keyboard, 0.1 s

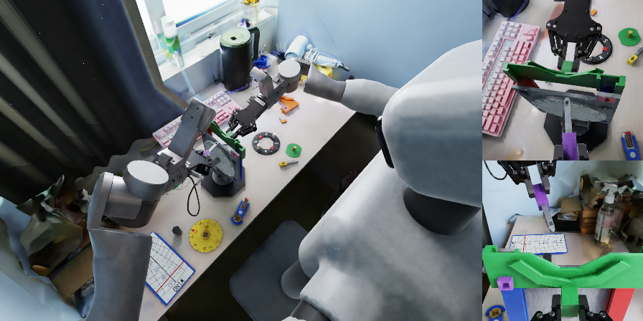R -25 586 450, -68 26 -69, -71 -1 70, 16. L -90 515 327, 26 69 68, 85 16 -49, 13. Camera 798, 0 85 52, 100 0 0

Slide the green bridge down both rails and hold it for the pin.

R> f2 x16 L> x13
